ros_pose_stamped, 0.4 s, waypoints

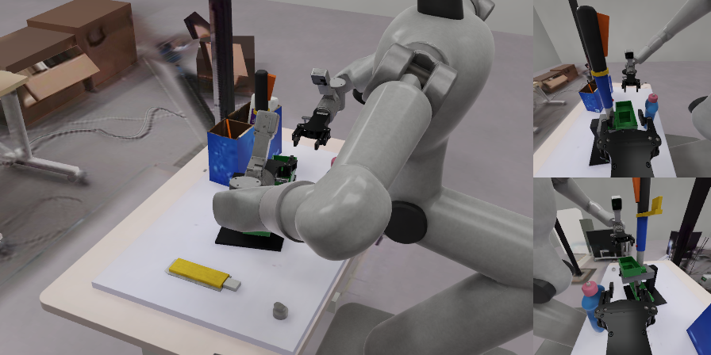R 292 -101 202, -6 100 -7, 100 6 -2, 48. L 292 91 255, 18 -96 -19, -98 -18 0, 55. Camera -165 1132 935, 35 -76 -54, -91 -42 0
right_pose: {position: {x: 0.2922, y: -0.1006, z: 0.2021}, orientation: {x: -0.506, y: -0.527, z: -0.461, w: 0.504}}
right_gripper: {position: 0.0480}
left_pose: {position: {x: 0.2918, y: 0.0906, z: 0.2551}, orientation: {x: 0.592, y: -0.496, z: 0.489, w: 0.405}}
left_gripper: {position: 0.0554}

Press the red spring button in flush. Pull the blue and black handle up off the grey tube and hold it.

right_pose: {position: {x: 0.3611, y: -0.0255, z: 0.2268}, orientation: {x: -0.456, y: -0.577, z: -0.423, w: 0.529}}
right_gripper: {position: 0.0443}
left_pose: {position: {x: 0.3383, y: 0.1023, z: 0.2634}, orientation: {x: 0.604, y: -0.468, z: 0.510, w: 0.395}}
left_gripper: {position: 0.0566}
